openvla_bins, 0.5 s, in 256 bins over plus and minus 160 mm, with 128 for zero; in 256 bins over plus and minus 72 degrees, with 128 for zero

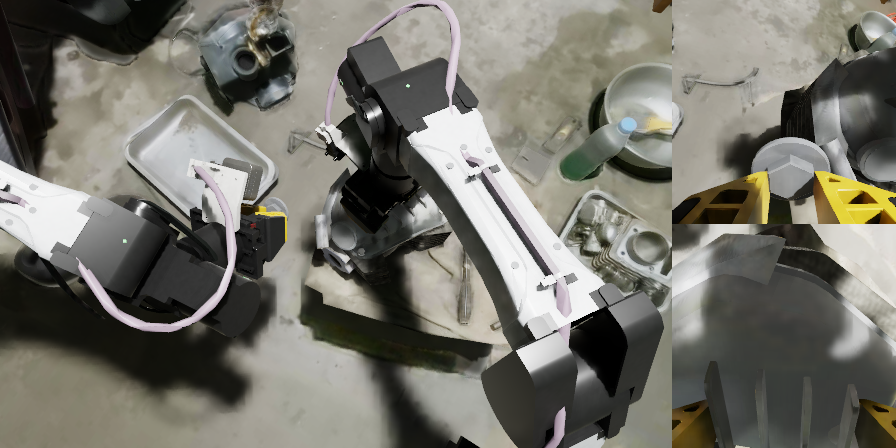R 68 -37 636, 1 27 96, 70 -69 19, 65. L -88 -9 620, 51 -38 77, 86 26 -44, 21. Camera 1064, 0 -27 -96

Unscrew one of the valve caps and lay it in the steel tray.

127 129 127 128 123 108 66 82 98 149 122 119 134 0
